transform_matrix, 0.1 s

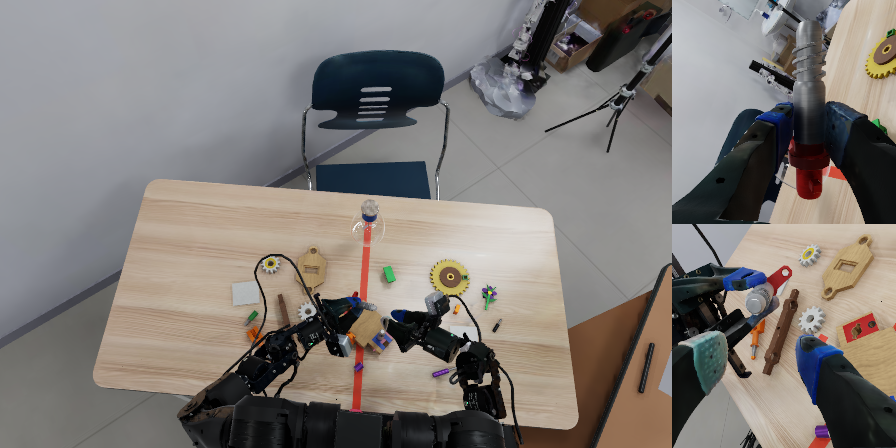R 259 -49 229, 45 83 -32, 55 -54 -63, 37. L 289 16 205, 60 -80 -2, -46 -32 -83, 16. Camera -28 50 1249, 44 3 -90, 9 -100 1
right matrix: 0.699 0.553 0.454 0.259 -0.109 -0.545 0.831 -0.049 0.707 -0.631 -0.321 0.229; gripper: 0.037
left matrix: -0.656 -0.456 0.602 0.289 -0.511 -0.319 -0.798 0.016 0.556 -0.831 -0.024 0.205; gripper: 0.016

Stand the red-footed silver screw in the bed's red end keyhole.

right matrix: 0.612 0.651 0.448 0.266 -0.037 -0.543 0.839 -0.035 0.790 -0.530 -0.309 0.228; gripper: 0.036
left gripper: 0.000
